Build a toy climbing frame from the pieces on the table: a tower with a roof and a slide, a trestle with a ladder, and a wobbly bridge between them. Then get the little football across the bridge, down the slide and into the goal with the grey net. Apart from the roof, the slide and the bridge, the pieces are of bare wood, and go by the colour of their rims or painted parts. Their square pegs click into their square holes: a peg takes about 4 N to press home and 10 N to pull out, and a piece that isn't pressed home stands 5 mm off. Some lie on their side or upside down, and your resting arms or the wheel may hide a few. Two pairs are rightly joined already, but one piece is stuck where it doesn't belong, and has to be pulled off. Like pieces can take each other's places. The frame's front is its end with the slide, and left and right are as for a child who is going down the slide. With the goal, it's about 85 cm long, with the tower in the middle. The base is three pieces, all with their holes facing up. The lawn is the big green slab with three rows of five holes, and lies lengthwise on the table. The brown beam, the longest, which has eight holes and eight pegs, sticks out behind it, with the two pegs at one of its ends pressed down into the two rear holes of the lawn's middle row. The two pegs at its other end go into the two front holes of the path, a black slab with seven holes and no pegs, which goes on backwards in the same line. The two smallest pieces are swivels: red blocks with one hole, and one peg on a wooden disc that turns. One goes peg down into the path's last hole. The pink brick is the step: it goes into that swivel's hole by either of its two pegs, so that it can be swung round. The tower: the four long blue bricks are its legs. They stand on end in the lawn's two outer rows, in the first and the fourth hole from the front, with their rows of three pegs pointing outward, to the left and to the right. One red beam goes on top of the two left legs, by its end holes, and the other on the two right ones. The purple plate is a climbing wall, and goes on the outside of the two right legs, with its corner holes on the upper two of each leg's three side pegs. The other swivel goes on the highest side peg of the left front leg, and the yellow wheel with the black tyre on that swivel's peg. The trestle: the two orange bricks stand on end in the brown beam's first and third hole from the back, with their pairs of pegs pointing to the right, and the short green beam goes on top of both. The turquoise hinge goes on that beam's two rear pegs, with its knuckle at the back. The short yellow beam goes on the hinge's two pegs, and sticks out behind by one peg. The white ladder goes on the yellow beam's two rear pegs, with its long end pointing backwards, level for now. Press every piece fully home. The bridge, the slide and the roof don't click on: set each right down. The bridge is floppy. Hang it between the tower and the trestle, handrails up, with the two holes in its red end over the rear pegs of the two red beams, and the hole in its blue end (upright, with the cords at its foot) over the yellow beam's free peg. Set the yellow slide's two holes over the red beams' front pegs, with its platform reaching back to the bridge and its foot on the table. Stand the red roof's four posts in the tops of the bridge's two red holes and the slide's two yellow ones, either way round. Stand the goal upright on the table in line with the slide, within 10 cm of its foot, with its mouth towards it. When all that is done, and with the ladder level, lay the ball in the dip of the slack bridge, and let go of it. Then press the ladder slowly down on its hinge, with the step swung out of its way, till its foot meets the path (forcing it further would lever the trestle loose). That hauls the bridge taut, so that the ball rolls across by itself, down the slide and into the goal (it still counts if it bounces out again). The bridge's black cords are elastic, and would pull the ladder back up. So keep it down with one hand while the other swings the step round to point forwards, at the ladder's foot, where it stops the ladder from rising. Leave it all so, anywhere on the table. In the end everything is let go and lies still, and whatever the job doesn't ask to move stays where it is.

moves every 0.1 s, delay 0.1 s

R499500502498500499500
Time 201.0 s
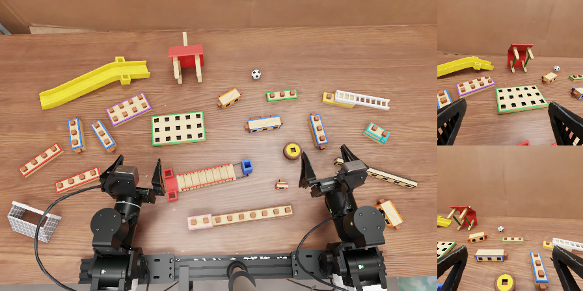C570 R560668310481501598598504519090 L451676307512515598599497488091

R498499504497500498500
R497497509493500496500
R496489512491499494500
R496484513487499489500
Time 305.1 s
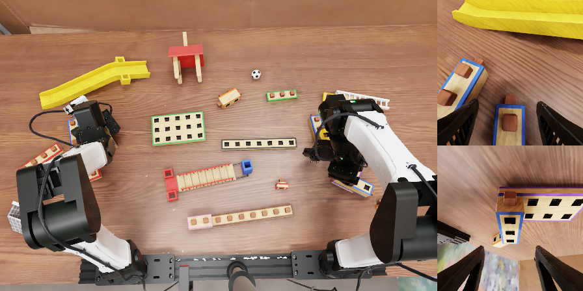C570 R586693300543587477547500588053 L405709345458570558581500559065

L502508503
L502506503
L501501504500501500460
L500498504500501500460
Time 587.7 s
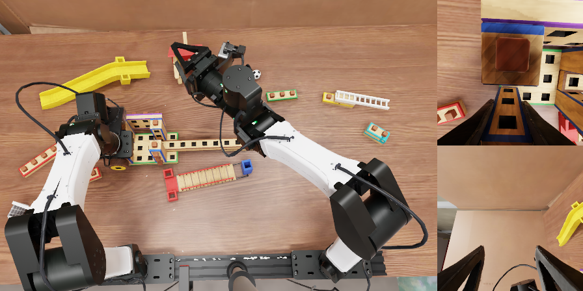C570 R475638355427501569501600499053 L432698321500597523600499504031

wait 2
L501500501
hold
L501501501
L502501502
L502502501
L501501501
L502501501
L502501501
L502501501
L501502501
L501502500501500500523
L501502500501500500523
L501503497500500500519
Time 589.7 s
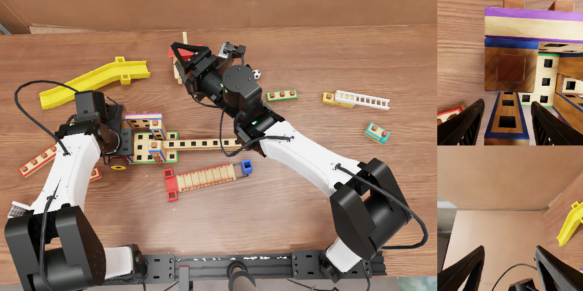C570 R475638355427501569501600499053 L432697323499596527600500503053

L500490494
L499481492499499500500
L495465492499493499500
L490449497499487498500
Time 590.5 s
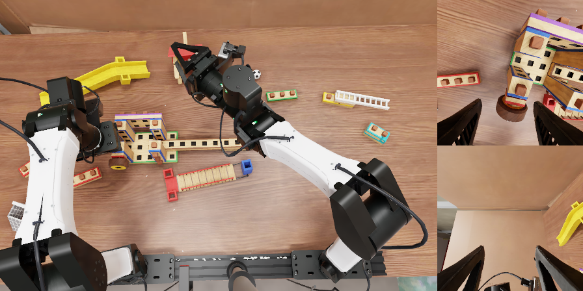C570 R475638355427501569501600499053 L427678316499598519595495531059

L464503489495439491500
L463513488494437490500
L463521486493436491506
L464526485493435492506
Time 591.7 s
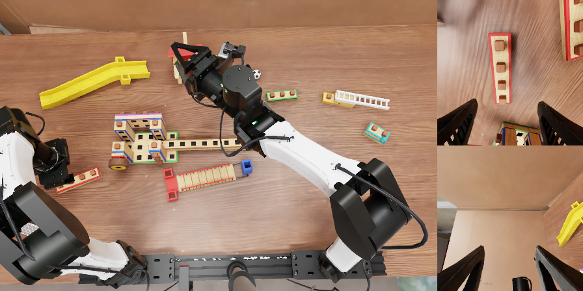C570 R475638355427501569501600499053 L398698305499600504466496594067

L499518492496497498500
L499513492496498499500
L499512493496498499500
L499511493495498499500
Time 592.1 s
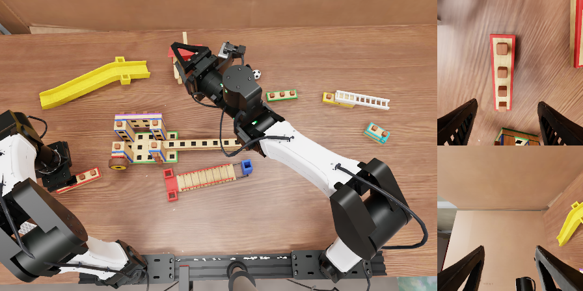C570 R475639355427501569501600499053 L398701304499600504463496593067

L499510493495499499500
L499510493496499499500
L499508494497499499500
L499505495
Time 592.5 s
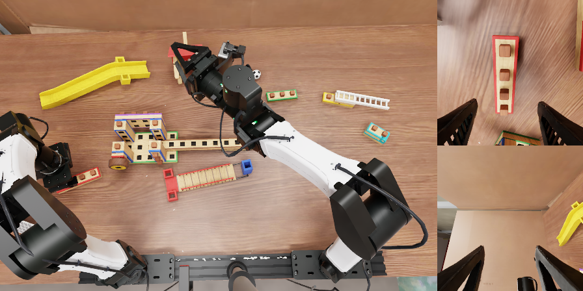C570 R475639355427501569501600499053 L398703303500600501462499593067

L499503498
hold
hold
hold
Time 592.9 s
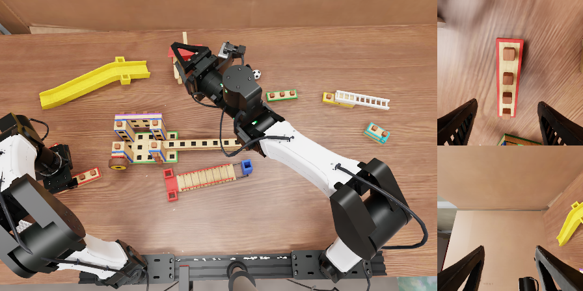C570 R475639355427501569501600499053 L398704302500600500462500592067

hold
L500503500
L500505499
L501512499
L501516499
L502520498
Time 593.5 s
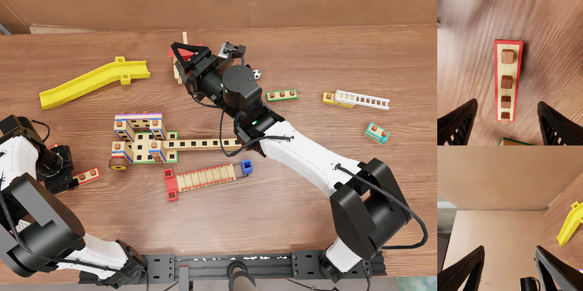C570 R475639355427501569501600499053 L397707303500600501461499592067

L502521498
L501518498
L501515499
L501509499
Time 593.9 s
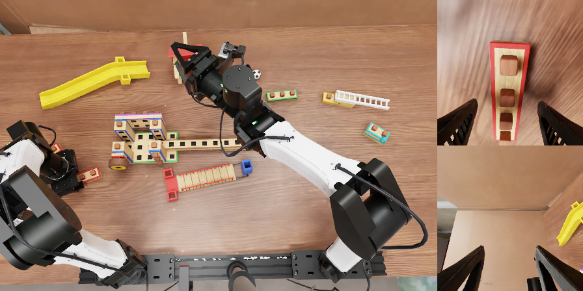C570 R475639355427501569501600499053 L398713302500600500461500592067

L501506500
L500502500
hold
hold
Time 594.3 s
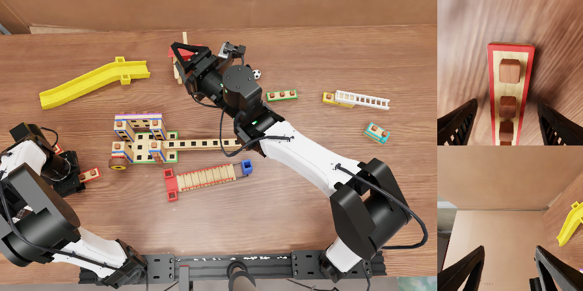C570 R475639355427501569501600499053 L398715302500600500461500592067

hold
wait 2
L500500500500501500460
L500500500500501500460
L500500500500501500460
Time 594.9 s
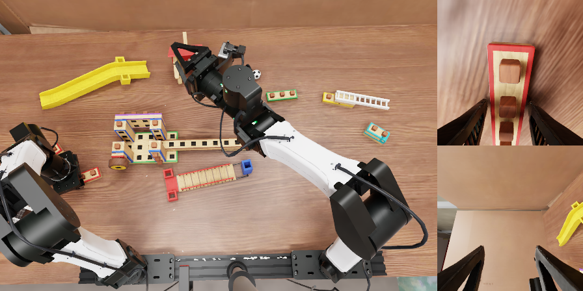C570 R475639355427501569501600499053 L398715302500600500461500592039

L500500500500501500469
L500500500500501500470
L500500500500501500470
hold
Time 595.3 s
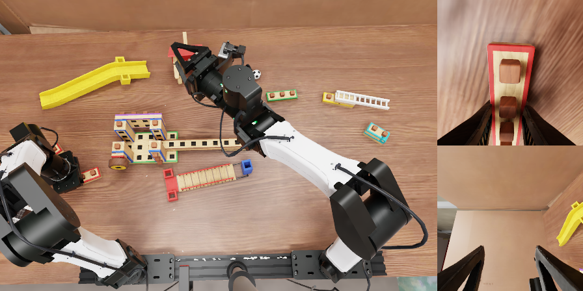C570 R475639355427501569501600499053 L398715302500600500462500593031

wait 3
L500497501
L499495502501500501490
L498485502
L499475502502500502490
L502456507503501502490
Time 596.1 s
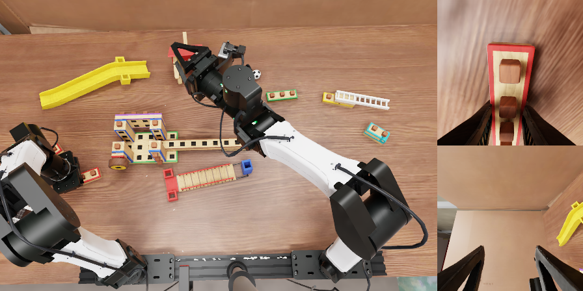C570 R475639355427501569501600499053 L398715301501600499463501593031

L503438514504502503490
L509423527507504504490
L518418535508506505490
L534422544510507505490
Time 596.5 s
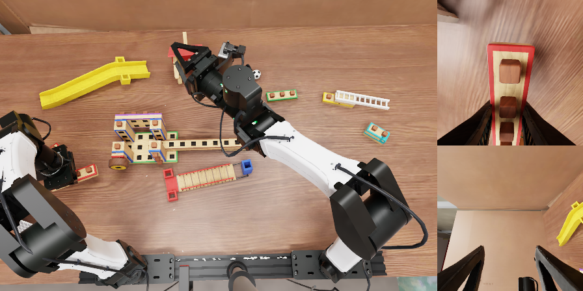C570 R475639355427501569501600499053 L401699302503600496466505594031

L544428548511507505490
L556441550511508503490
L563451550511508502490
L569465547511508500490
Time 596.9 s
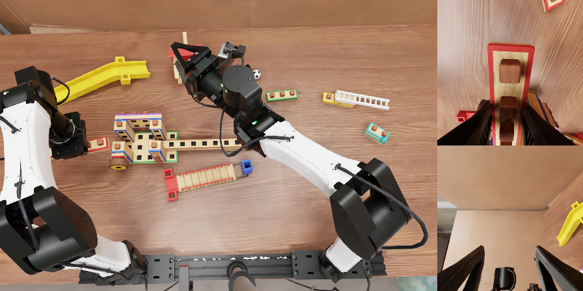C570 R475639355427501569501600499053 L416679317499600502479497598031

L572476545510508499490
L563492535506507498490
L553500528504506497490
L533506520501503498490
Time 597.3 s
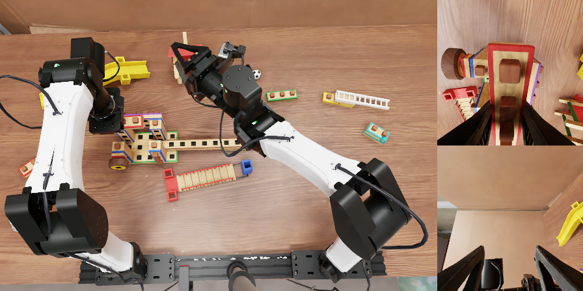C570 R475639355427501569501600499053 L439675330499600509494491599031

L521509515499501498490
L512507511
L509503509500500498490
L509497507
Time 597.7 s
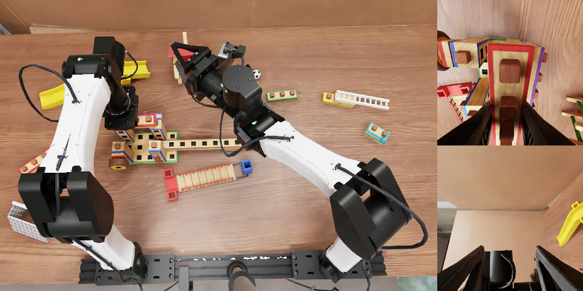C570 R475639355427501569501600499053 L442680332499600505495495600031

L509495507
L509493506503500499490
L509492506503500499490
L509492506503500499490
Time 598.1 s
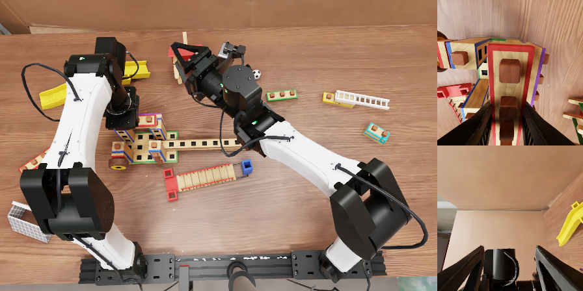C570 R475639355427501569501600499053 L442681332499600504495496600031

L508492506503500499490
L506493505
L504495503
L503497501
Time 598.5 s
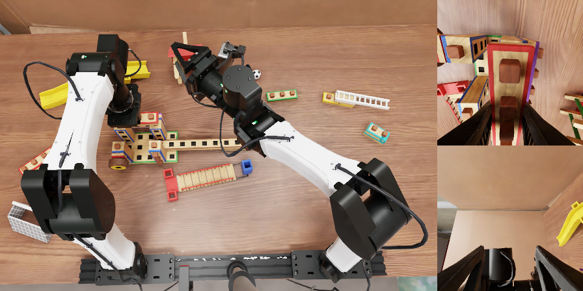C570 R475639355427501569501600499053 L444679334499600507495493600031

L502499500
hold
hold
hold
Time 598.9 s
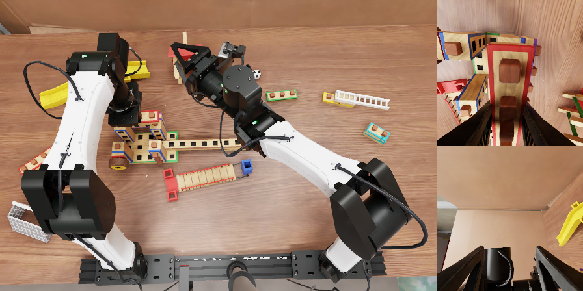C570 R475639355427501569501600499053 L444679334500600507495493600031

L499502500
L498503500
L497507499497501500490
L496511499496501500490
L495513500496501499490
L495512500496502499490
L496510499497502500490
L495508499497502500490
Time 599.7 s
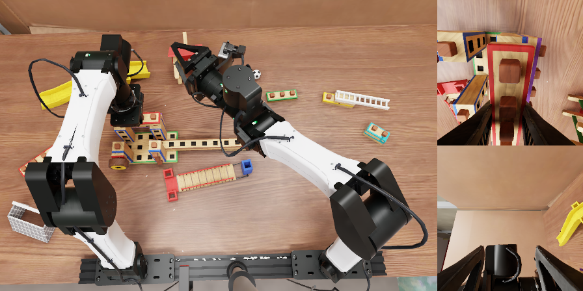C570 R475639355427501569501600499053 L445682335501600503496497600031

L495505499
L495503499
L495502500
L495501500
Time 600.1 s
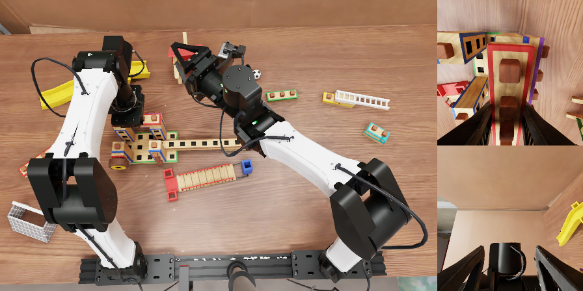C570 R475639355427501569501600499053 L445684335501600501497499600031

L495501500
L495501500
L496501500
L498501500
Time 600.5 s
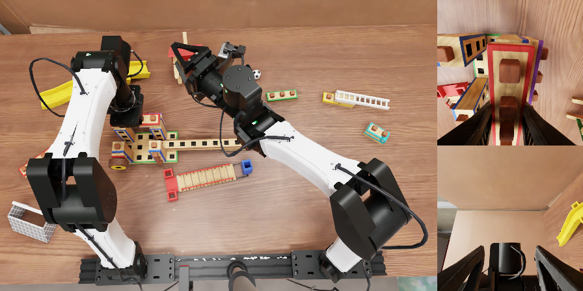C570 R475639355427501569501600499053 L444684335501600501497499600031

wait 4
L500501500
L500503500
L500505499498500500490
L500506498
L500507499497500500490
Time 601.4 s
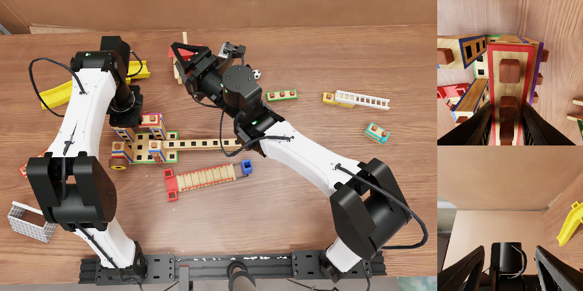C570 R475639355427501569501600499053 L444685335501600500497500600031

L500505499
L500505500
L500503499
L500502499
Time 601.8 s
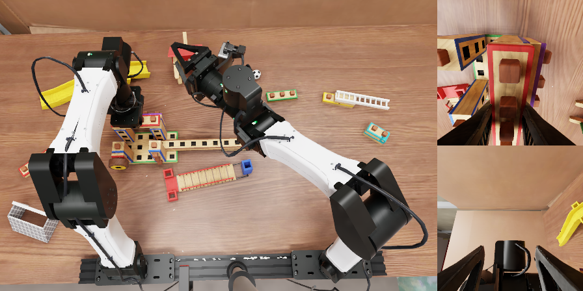C570 R475639355427501569501600499053 L444686335502600499497501600031

L499502499
L500502498
L500502499
L500502498
L500502498
L500501498
L500501498
L500501499
L500501499
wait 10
L500504499
L500508499
L500512494497500500490
L500516491494500500490
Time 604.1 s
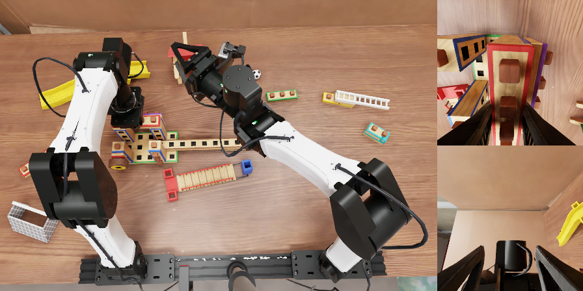C570 R475639355427501569501600499053 L444687335502600499497501600031

L501521487492500500490
L501524486491500501490
L502529482489500500490
L502534480487500500490
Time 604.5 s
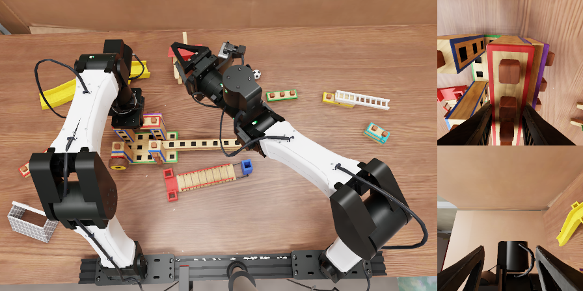C570 R475639355427501569501600499053 L444687335501600500497500600031

L501537477485500501490
L501541474483499501490
L501540475483499501490
L501540475483500501490
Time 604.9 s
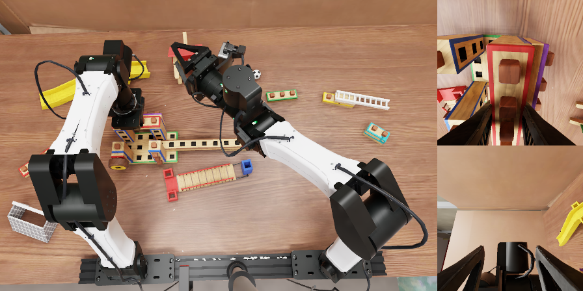C570 R475639355427501569501600499053 L444687335501600501497499600031

L501540475483500501490
L501540475483500501490
L501528483488500501490
L501516490493500501490
L501508496496500501490
L501499501500500501490
L501498500
L501496500
L501496500
L501496500
L501496500
L501496501
L501496501
L501496501
L501496501
L501496502
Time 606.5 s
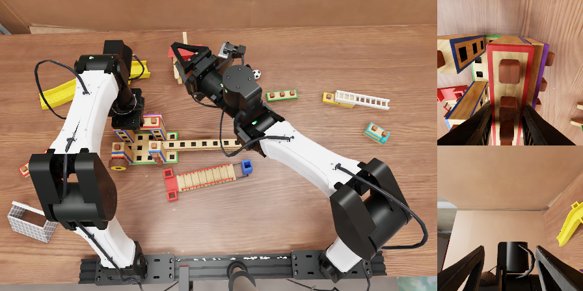C570 R475639355427501569501600499053 L444687334501600499497501600031

L501496502
L500496503
L500496502
L500496502
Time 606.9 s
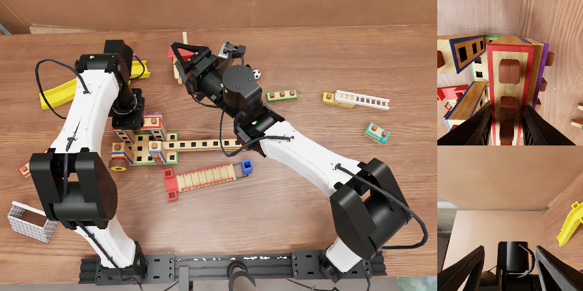C570 R475639355427501569501600499053 L444687334501600499496501600031

L500497502
L500497502
L499497502
L499497502
L499497502
L499498502
L499500501
L498500501
L498500501502500500490
L498500501
L498500500
L498500499
L498500499
L498500499
L498500498
L498500497500499500524
